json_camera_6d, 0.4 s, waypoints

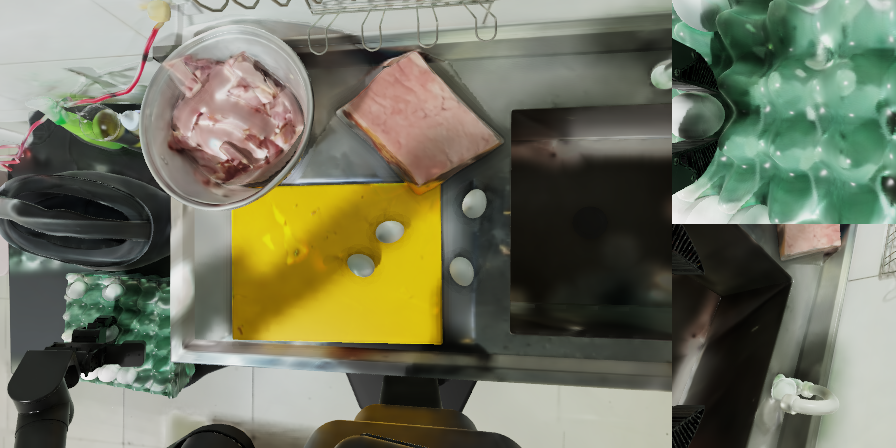R 569 32 651, -19 -76 63, 91 -37 -17, 105. L -554 267 1084, -17 2 99, -5 100 -3, 41. Camera 1081, -16 0 -99
{"right": {"position": [0.569, 0.032, 0.651], "rotation": [-0.360, -0.538, -0.762, 0.913, -0.372, -0.169], "gripper": 0.105}, "left": {"position": [-0.554, 0.267, 1.084], "rotation": [0.985, 0.058, 0.165, -0.054, 0.998, -0.028], "gripper": 0.041}}

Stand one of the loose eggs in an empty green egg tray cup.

{"right": {"position": [0.450, -0.047, 0.680], "rotation": [-0.392, -0.437, -0.810, 0.799, -0.598, -0.064], "gripper": 0.105}, "left": {"position": [-0.554, 0.266, 1.086], "rotation": [0.985, 0.056, 0.166, -0.053, 0.998, -0.026], "gripper": 0.035}}
